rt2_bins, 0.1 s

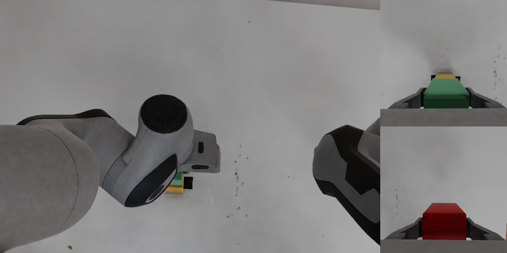R 370 -373 168, 0 0 -100, 0 -100 0, 48. L 375 -8 80, -1 0 -100, -1 -100 0, 47. Camera 140 -59 898, 38 2 -93, 5 -100 0

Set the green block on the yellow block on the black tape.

0 128 128 128 128 128 128 242 128 128 128 128 127 128 0
